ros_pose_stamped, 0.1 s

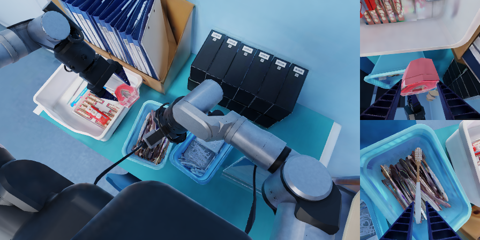R 290 164 130, -25 36 -90, 35 90 26, 23. L 338 337 179, 6 -53 -85, 100 -2 8, 64. Camera 150 0 867, 27 16 -95, 50 -87 0
right_pose: {position: {x: 0.2905, y: 0.1637, z: 0.1300}, orientation: {x: -0.154, y: -0.962, z: -0.160, w: 0.157}}
right_gripper: {position: 0.0229}
left_pose: {position: {x: 0.3380, y: 0.3370, z: 0.1791}, orientation: {x: 0.692, y: 0.666, z: -0.168, w: 0.221}}
left_gripper: {position: 0.0636}

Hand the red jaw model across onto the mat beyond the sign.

right_pose: {position: {x: 0.2952, y: 0.1610, z: 0.1651}, orientation: {x: -0.151, y: -0.962, z: -0.165, w: 0.154}}
right_gripper: {position: 0.0227}
left_gripper: {position: 0.0237}
